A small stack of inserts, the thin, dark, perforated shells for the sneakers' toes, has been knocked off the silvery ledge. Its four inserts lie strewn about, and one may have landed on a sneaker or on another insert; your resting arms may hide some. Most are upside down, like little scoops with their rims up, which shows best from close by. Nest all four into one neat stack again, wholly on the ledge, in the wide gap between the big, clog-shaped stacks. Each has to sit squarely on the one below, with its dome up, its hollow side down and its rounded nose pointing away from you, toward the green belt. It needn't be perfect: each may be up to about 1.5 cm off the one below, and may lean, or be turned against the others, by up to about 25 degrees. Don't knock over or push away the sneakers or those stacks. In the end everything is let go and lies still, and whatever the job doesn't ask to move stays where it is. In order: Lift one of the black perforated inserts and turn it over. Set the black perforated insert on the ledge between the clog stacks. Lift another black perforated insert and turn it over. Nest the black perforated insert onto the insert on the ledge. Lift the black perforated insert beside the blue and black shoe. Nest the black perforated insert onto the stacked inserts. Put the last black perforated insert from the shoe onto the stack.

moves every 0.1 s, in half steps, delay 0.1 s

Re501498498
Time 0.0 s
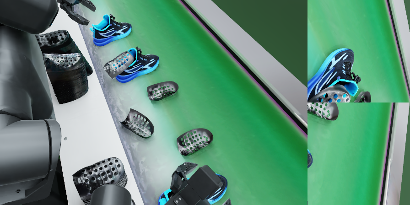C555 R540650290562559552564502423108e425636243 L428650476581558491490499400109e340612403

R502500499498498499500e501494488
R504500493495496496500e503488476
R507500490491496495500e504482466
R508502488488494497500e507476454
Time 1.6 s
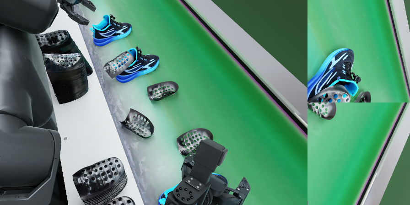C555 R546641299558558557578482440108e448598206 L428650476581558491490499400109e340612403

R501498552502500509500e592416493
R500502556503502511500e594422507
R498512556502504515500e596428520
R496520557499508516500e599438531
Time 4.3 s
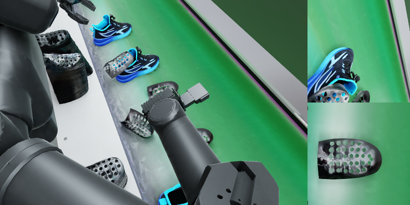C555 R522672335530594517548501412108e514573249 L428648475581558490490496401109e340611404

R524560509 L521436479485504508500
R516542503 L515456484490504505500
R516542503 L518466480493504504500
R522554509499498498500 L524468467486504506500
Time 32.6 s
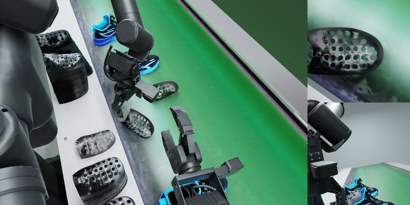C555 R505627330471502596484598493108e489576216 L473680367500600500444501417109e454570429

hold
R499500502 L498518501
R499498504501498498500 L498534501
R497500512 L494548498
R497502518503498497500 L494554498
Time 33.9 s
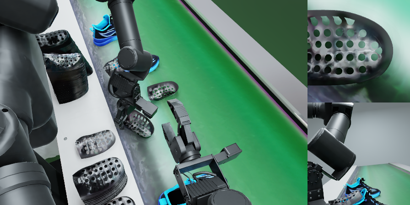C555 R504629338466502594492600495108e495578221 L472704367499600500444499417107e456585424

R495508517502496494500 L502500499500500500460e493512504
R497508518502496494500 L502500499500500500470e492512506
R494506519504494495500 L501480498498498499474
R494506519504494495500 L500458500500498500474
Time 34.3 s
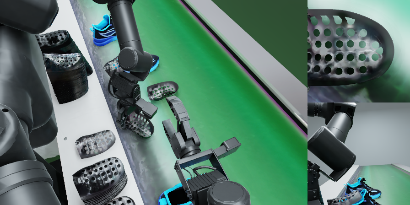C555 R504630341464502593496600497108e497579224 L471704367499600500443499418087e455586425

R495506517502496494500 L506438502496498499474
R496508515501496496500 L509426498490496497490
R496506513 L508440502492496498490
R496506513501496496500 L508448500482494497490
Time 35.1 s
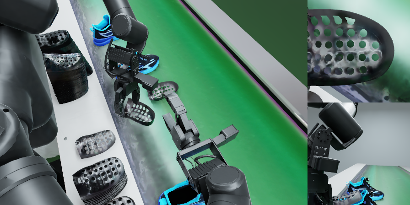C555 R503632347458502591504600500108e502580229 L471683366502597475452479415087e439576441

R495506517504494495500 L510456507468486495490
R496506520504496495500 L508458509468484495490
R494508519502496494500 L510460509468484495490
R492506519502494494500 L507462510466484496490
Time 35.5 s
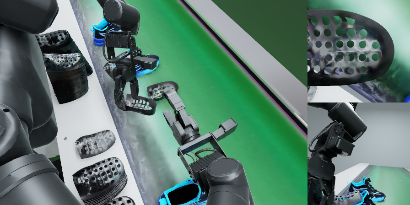C555 R502633350455502590508600502108e504581232 L473674367508588452460459418087e422575449

R495506517504494493500 L509464511468484497490
R497506518504496493500 L509466513468484495490
R494506519502496494500 L509466513468484495490
R492506519501494496500 L508468515468484497490
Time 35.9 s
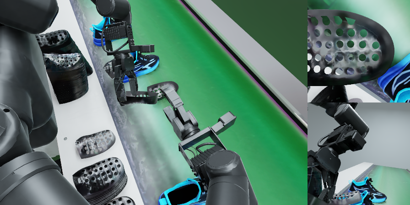C555 R502634354453503588513599504108e506582235 L474666368516572433467440427087e408577452

R494506519504494495500 L510468515468484497490
R494506519504496495500 L510470515470484497490
R492506519502496494500 L508470515470484497490
R493506517502496494500 L508470515470484497490
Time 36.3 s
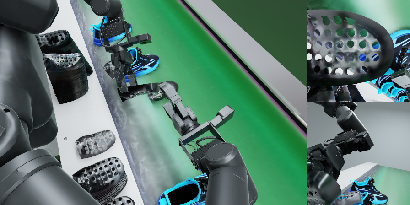C555 R501635357450503586517598506108e508583239 L476658369526553419472424441087e398578453

R494506519504496495500 L508472515469484499490
R494506519503496497500 L511470514467484499490
R491506518501496496500 L511470514467484499490
R491504518501496496500 L511470512467484499490
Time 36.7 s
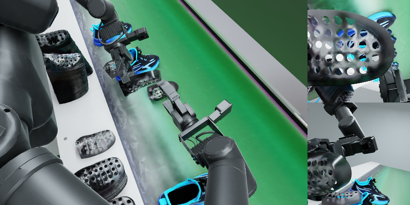C555 R500636361448504585520598508108e509584242 L478650371536531412475412459087e393580453

R491504518501496496500 L514468510467484499490
R495504511 L508486509483490501490
R495502509 L508492502487492502490
R495502511502498499500 L515482498484492499490
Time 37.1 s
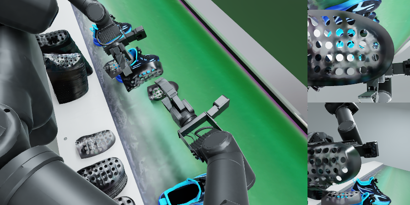C555 R499636363446505584522597509108e510584244 L480644372544513411476406475087e391582452

R495502511 L512486495484492499490
R495504509501498498500 L510488495487494500490
R496504505 L505496497493496502490
R496502505 L506498495496498501490
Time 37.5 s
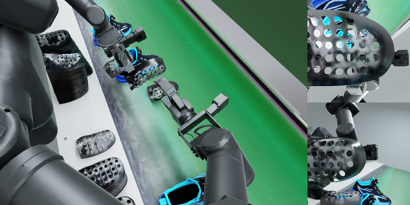C555 R498636365445504583523597510108e511585246 L483640371548503412477404483087e392583452

R497500503 L506498493494498500490
R496500505 L505500491494498500490
R496500505 L504502493496498501490
R494500505 L506500493496498501490
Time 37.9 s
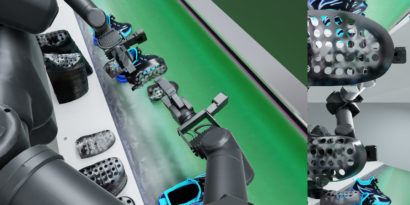C555 R498637365445505583523597510108e511585246 L484640369549500413476404487087e394584452

R494500505 L506500493496498501490
R494500505 L504502495
R493500502
R495500503
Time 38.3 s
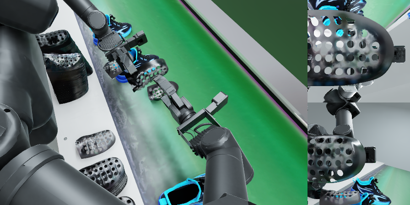C555 R498637366445505584523597510108e511585246 L485639368550497414476404489087e395585452

R496502501
hold
hold
hold
hold
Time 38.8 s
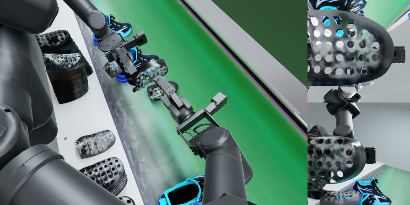C555 R498637366445505583523597510108e511585247 L485640368550498414477403489087e395585452

R492500514
R483500528
R474500540
R470500545501500498500
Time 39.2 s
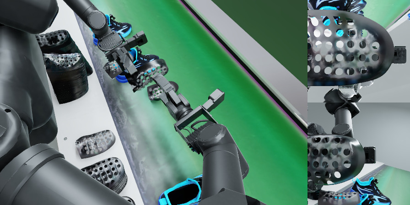C555 R496637370445505584523597510108e512586249 L485640368550498414477403489087e395585452

R468500547
R468500547
R473502536
R478502527
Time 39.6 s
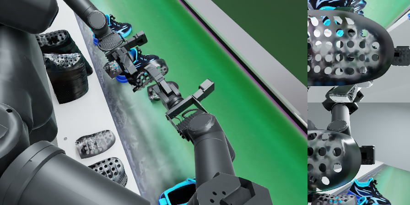C555 R490637379445505584524596510108e513588254 L485640368550498414477403489087e395585452

R490500514499500502460
R496498505499500502460
R500500500500500500460
R500502500498500499474
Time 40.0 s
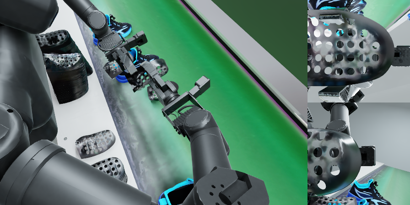C555 R488637382445505584524597510087e513589256 L485640368550498414477403489087e395585452

R500502500498500499474
R500500500500500500474
hold
hold
L500500500498500499522
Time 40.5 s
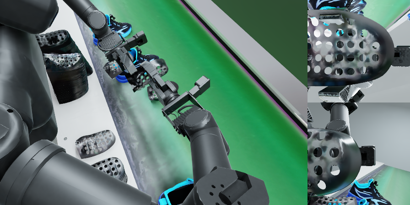C555 R488637382445505584524597510087e513589256 L485640368550498414477403489087e395585452

L500500500498500499522
L500500500500500500519
L500500500500500500510
hold
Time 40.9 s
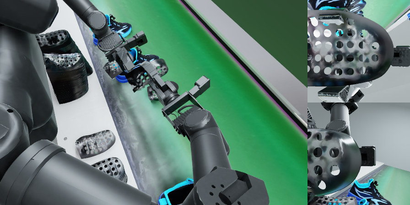C555 R488637382445505584524597510087e513589256 L485640368551497414477403489107e395585452

hold
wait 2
R508500486 L492500512
R518498474 L484500525
R510512457490502497490 L482508547508498507500
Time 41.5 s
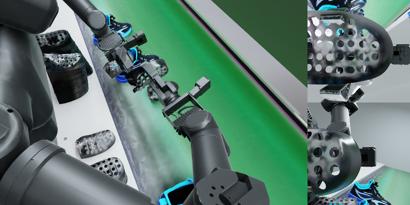C555 R488637380445504583523597510087e513588254 L484639369550497414476403490109e394585452

R496520449481504492490 L481514557516496511500
R473526450475502493490 L500518558523496515500
R460530457473502492490 L514522552528496519500
R453532461471504492490 L524516547530496517500
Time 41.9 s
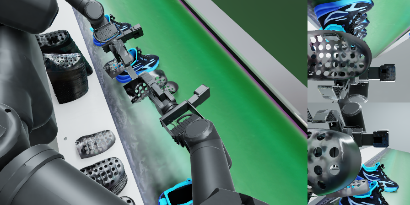C555 R486643371448519583528596495087e511585246 L481644379551513415487403477109e387581452

R452532463467504490490 L523516542530496519500
R452530465465504490490 L525516536530498519500
R453530468468504489490 L525518535530498517500
R453530469465504490490 L525518528528498517500
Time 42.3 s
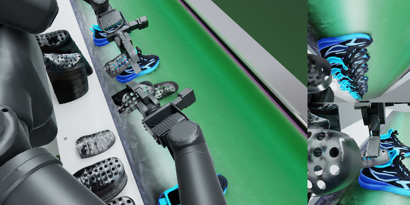C555 R477651363453543577534589471087e508582240 L486649387549539422502410456109e388578452

R453530469465504490490 L523518528528496519500
R453528474465504490490 L522518525530496519500
R453532474465504490490 L522518523530498519500
R451530475465502490490 L523518521528498519500
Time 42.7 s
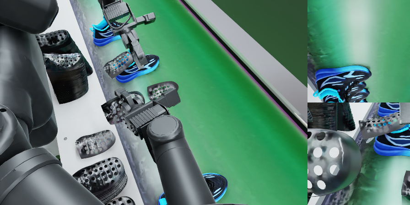C555 R468659357460566564538575446087e509581240 L490654393543562434517423438109e393575453

R452532473465502490490 L522520523528498519500
R449532475465502490490 L520524523527498521500
R447534474465502492490 L521526521529498521500
R445536475465502492490 L519528520529498521500
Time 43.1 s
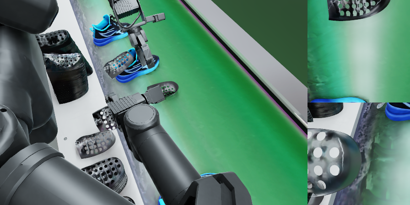C555 R460666351468584545542555427087e512584249 L494659398534580450529441424109e403573453

R447540474465502492490 L519528520530498519500
R443542473464502494490 L519532520530496519500
R443544473465502492490 L518534518527496521500
R445546475467502492490 L516538517527498521500
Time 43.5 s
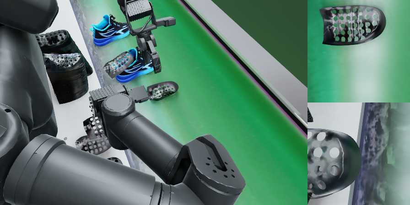C555 R451675346476595522542531414087e514591266 L497665402521593470538464415109e416571451

R450544477471502493490 L516538517527498521500
R469530485480502496490 L510524509517498513500
R476526489486500498490 L507524506514498510500
R482530489487502496490 L502530509516498511500
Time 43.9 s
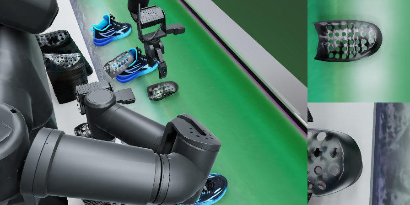C555 R443682342480598505541513410087e512599282 L500671405511598485543482411109e428571447

R481528488487502496490 L501530502514500510500
R484524491488500497490 L501524504510498509500
R489518495492500498490 L501518504508498507500
R493514496 L501516504507500504500
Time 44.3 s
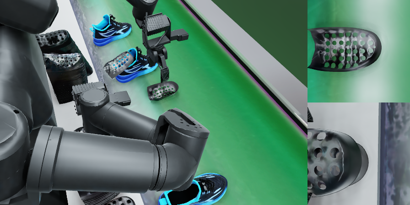C555 R440687340483598497541505409087e510603288 L501676406504600494544493411109e434572444

R495514496496500499490e497498518 L498514501505500504500
R497512497e499496518 L497514503505500504500
R502510501497500497490 L498514501503500505500
R502510499 L499514502503498505500
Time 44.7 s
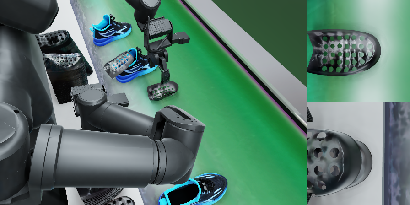C555 R438689340483598495541502409087e509603291 L501678406502600498544497410109e437573442

R499510498496502499490 L498512501505498504500
R497510497 L498510501
R499506498 L496508499e500514500
L498506501e498512501
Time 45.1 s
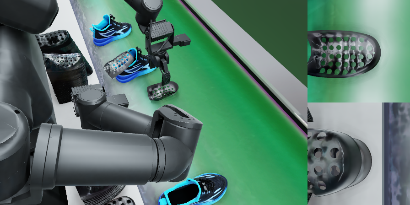C555 R438691339484598493540500408087e508604292 L501680407500600500545500411109e438574441

hold
hold
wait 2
R502512501 L498516499
R501522498 L497530497
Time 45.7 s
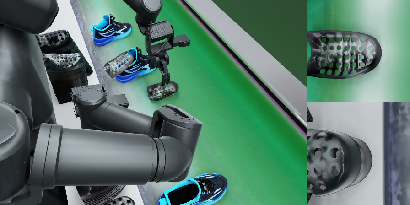C555 R438692339484598493540500408087e508604292 L501681407500600500545500411109e438575441

R499528498 L493546494499502502500
R497528497 L491556495
R498522499 L489560495
R498516499 L491558495
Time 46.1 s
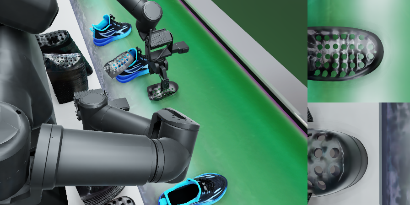C555 R439697339484598493539500408087e507606292 L501690406500600500544500410109e440580440

R498508499499498498522 L493558496501500502500
R498502499499498498522 L494558498
R498500499500500500519e496512491 L494546498
R500500500500500500509e496512486 L496534501
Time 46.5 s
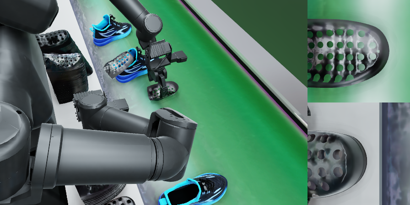C555 R438698339485599493540499408102e506607293 L500701405499600500544500410109e443585437

R502478501 L498518499499502502460
R505456504 L498508499499502502460
R519440512508500502500 L498502499500500500460
R531434515512500503500 L498502499500500500470
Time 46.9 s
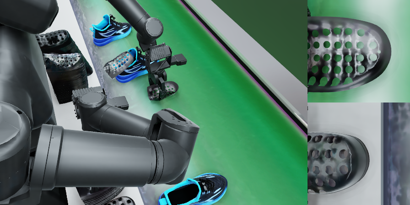C555 R439693339484598493540500408108e507606291 L500704405499600500544501410089e444587436

R526456512508500500500 L498502499500500500474
R530460511514498502500 L498482499500500500474
R538452511519496506500e529448442 L498460499500500500474
R554444514526498505500e529438421 L502430499497500497490
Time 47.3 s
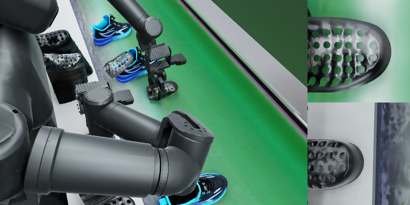C555 R443683341481598501541509409108e512599283 L499702405498600500544501410087e442585437

R559444513528498504500 L506410495493500494490
R558448507527498506500 L502410492483502487490
R560448507529496507500 L500420487473504479490
R563450504530496505500 L493432488469502476490
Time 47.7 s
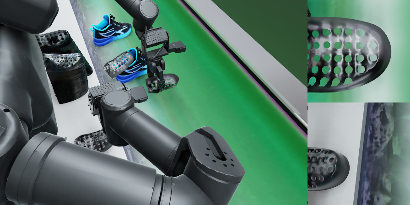C555 R453673344474595520542530414108e515588265 L498686404504599491542490410087e434578443

R566452503530498505500 L492436485469502476490
R566454501531498507500 L489442482469502476490
R571458500534498506500 L490446483471502477490
R573460499534500506500 L489450480471502477490
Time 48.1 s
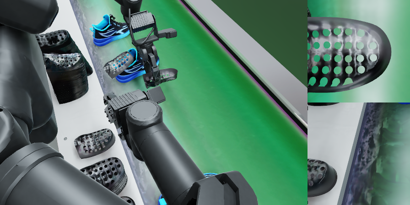C555 R463663345467585540542552426108e511579244 L496674400520593469537463415087e418575450

R572462496531498507500 L489452480469502476490
R573464494532498505500 L485456479471502479490
R574464495532498505500 L483458478471502479490
R573468492531498507500 L485458475469504478490
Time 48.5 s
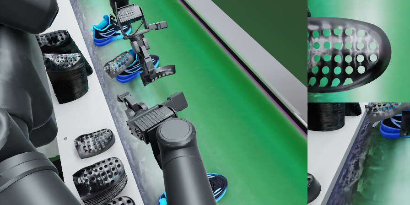C555 R475654345459569559540572443108e504576232 L494665396534579449527440425087e405576453

R574468495532498505500 L484462477471502479490
R571472494531498507500 L484464477471502479490
R569474493529498507500 L483464474471502479490
R570476497527498508500 L483464472471502479490
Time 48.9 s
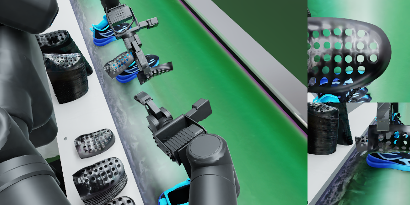C555 R488646345453549574536587465108e502575229 L490657390543559432514421440087e395577453

R566474503529496508500 L484464470469502478490
R560478515527496506500 L482466468471502479490
R555482526525498507500 L481470465471502479490
R529488544523498507500 L480468461471504479490
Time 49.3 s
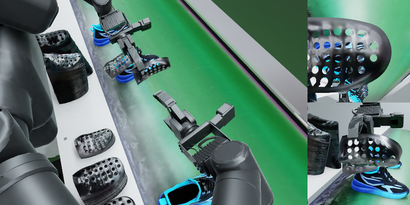C555 R501638348449528581530594486108e505577233 L487648384550535421498409459087e390579453

R510498553520498504500 L480472461472502481490
R496504536512496503500 L487484473482500491490
R490506528510498503500 L491490472485502494490
R488506528510498503500 L496482470484502489490
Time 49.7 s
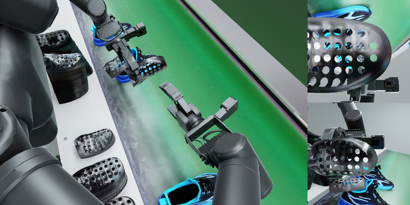C555 R503636357447515583526596500108e509581240 L485643377552515416487404475087e389581452

R483508524508498502500 L494486469486502490490
R488508521506500502500 L495490476490502493490
R490506514504498501500 L497492480493502496490
R490506512504498501500 L501494484495500496490
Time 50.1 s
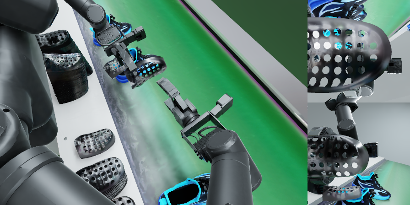C555 R500636362446508584524597506108e510583243 L484641373551504414481403484087e391583452

R495506509 L502496486495500496490
R492508506 L502498486495502496490
R493506508502500499500 L503498488
R491506508 L503498490497500497490
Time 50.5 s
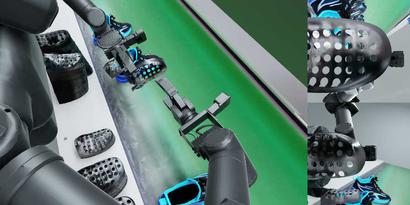C555 R499636365446506584524597509108e510585245 L484640370551500414478403487087e393585452

R492508506 L503498490
R492506506500498500500 L501500488496500499490
R495504503 L502498494
R500506500
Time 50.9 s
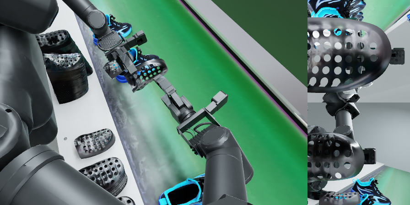C555 R498636366445504583523597511108e511586246 L485640368551498414477403489087e394586452

R501506498
R499506498
R499506498
R499506498
R501504498
hold
